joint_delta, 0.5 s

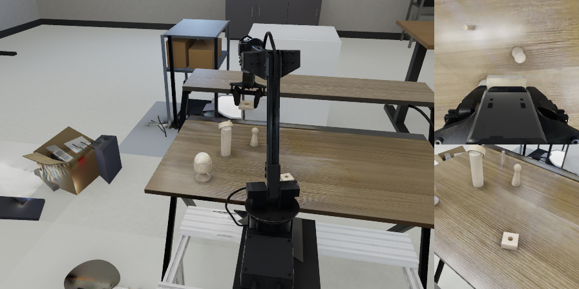R joints 13 15 -7 2 80 16, 359 85 151, 1 -1 -100, -8 -100 1, 42. Camera -534 18 548, 84 15 -52, 17 -99 0

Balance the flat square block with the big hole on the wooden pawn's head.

R457545517504436417487
